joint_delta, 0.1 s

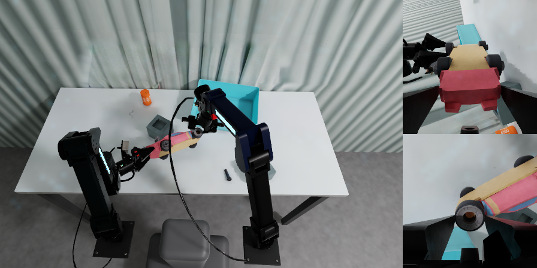R joints 26 126 106 -60 -11 25, 406 -18 176, 8 25 -97, -5 97 24, 44. L joints 15 125 15 89 64 -57, 312 176 136, 64 -75 -15, 11 28 -96, 91. Camera -142 -32 1003, 54 0 -84, 4 -100 2

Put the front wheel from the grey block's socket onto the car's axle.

R502503496506502507456 L500500500500501500462
